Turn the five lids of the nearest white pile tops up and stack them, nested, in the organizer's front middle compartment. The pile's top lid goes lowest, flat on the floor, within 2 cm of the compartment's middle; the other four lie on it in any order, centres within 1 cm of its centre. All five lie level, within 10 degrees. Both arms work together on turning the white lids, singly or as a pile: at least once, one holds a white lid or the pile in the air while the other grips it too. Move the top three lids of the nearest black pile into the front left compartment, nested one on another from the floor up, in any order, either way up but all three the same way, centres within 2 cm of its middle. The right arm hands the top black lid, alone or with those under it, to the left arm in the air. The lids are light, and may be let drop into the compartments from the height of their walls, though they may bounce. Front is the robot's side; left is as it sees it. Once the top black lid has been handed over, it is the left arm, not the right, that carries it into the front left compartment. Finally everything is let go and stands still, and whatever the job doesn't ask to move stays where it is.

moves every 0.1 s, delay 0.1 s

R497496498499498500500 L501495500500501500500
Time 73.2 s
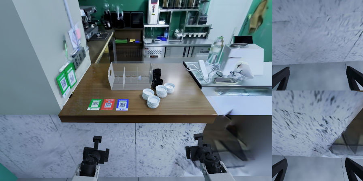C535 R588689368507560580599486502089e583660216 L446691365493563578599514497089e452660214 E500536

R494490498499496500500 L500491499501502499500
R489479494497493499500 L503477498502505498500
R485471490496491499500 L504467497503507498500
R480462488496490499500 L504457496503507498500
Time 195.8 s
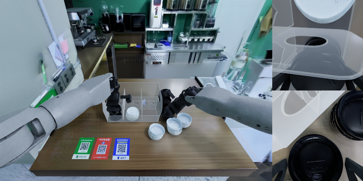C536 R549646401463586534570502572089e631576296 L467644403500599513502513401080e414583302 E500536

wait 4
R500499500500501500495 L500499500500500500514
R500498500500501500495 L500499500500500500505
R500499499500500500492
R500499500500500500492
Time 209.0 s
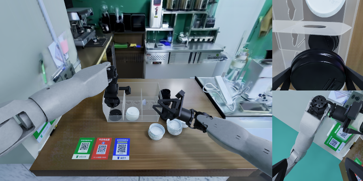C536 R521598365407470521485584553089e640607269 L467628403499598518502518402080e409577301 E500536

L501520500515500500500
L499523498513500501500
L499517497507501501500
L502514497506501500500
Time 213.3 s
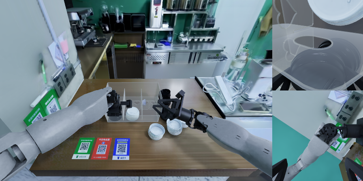C536 R521598365407470521485584553089e640608269 L468644405499585552501552415080e404595290 E500536

L498481500497499499500
L498476500495499500500
L497474500490500500500
L498472501487500500500
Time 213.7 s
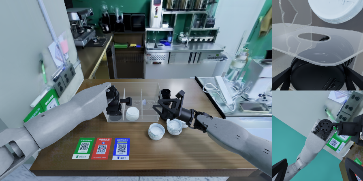C536 R521598365407470521485584553089e640608269 L468639403500590544501544410080e404592292 E500536

L497473502486499500500e513480517
L501473502486500500500e516482518
L503480502487501500500
L502481503489500500500
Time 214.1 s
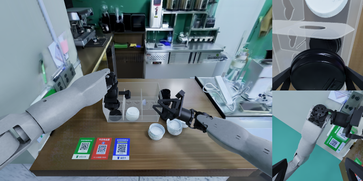C536 R521598365407470521485584553089e640608269 L466632401499597523502523403080e408584298 E500536

L501486503493500500500
L501488504496500500500
L500493503
L500496503e500491502
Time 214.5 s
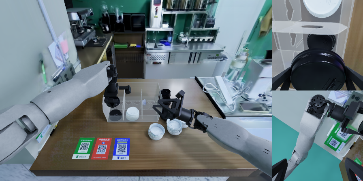C536 R521598365407470521485584553089e640608269 L467627401500599512502512401080e411580301 E500536

L500497502e498493501
L499497502
L498496503
L498495503
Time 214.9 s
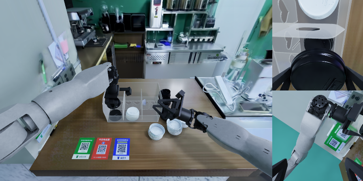C536 R521598365407470521485584553089e640608269 L467629400499599510501510401080e412580302 E500536

L499496502
L499497502
L499498501
hold
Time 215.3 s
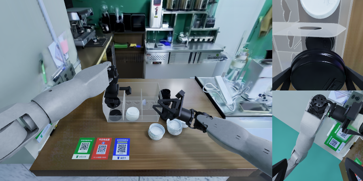C536 R521598365407470521485584553089e640608269 L467628401499599511501511401080e412579302 E500536

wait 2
L501507501
L501515501
L501523500
L503527498
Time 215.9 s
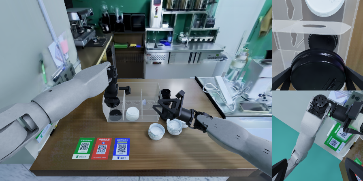C536 R521598365407470521485584553089e640608269 L466630402499599513502513401080e412580302 E500536

L504526498
L504518499
L503513499
L503511499e501500500
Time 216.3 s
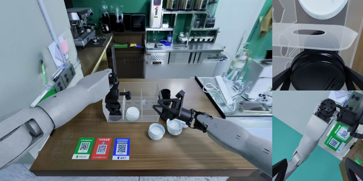C536 R521598365407470521485584553089e640608269 L467638402499599512502512401080e413584301 E500536

L502511499e500499500
L501509499
L502506501
L503505500
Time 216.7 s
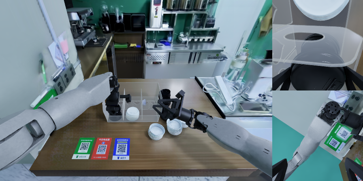C536 R521598365407470521485584553089e640608269 L467643402499599512502512401080e414585301 E500536

L504505499
L503507499
L502506499
L502504498
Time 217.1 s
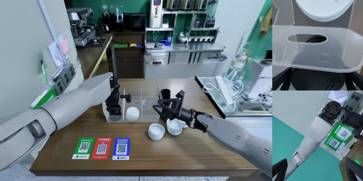C536 R521598365407470521485584553089e640608269 L467644403499599513502513401080e415585301 E500536

L502502498
L503501499
L502500499
hold
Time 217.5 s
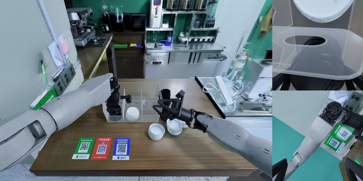C536 R521598365407470521485584553089e640608269 L467644403499599512502512401080e415585301 E500536

hold
hold
L500499500500499500514
L500499500500499499505
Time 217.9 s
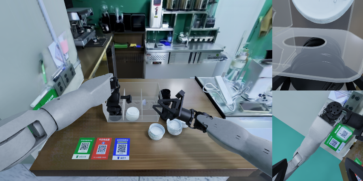C536 R521598365407470521485584553089e640608269 L467644402499599512502512401081e415585301 E500536

hold
hold
hold
L499498501
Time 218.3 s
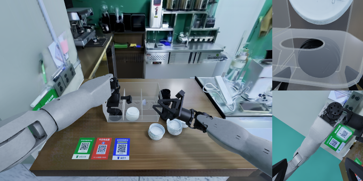C536 R521598365407470521485584553089e640608269 L468645402500599512502512401085e415585301 E500536

L499498500
L500494501
L500489502
L500477500
L500466498
L499452498
L498445497502500499500
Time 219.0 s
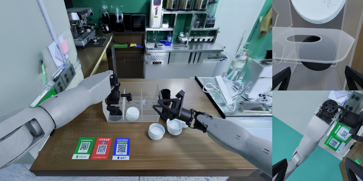C536 R521598365407470521485584553089e640608269 L468638401500599510502510401085e413583302 E500536

L501445496502501494500
L503448494501501490500
L504457492500501487505
L506464491500502486505e483489492
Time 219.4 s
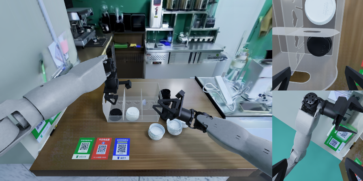C536 R521598365407470521485584553089e640608269 L470617399510599512502512401086e408576301 E500536

L504477493500502490500e486491493
L499486495501501494500
L499492498501500497500
L501499497
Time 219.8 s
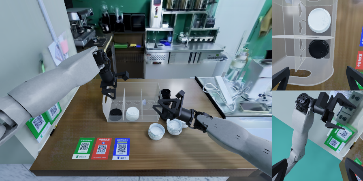C536 R521598365407470521485584553089e640608269 L471608397524596513502512401089e403573299 E500536

hold
hold
hold
hold
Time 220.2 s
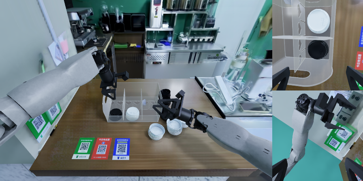C536 R521598365407470521485584553089e640608269 L471608397524596513502512401089e403573298 E500536

hold
hold
hold
hold
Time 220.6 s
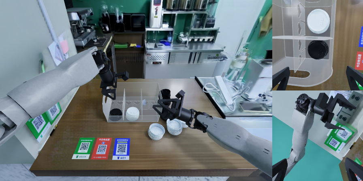C536 R521598365407470521485584553089e640608269 L472608397524596513502512401089e403573298 E500536

hold
hold
hold
hold
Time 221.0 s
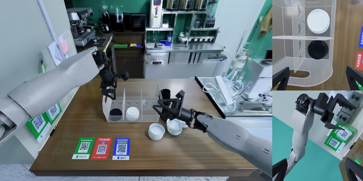C536 R521598365407470521485584553089e640608269 L472608397524596513502512401089e403573298 E500536

done
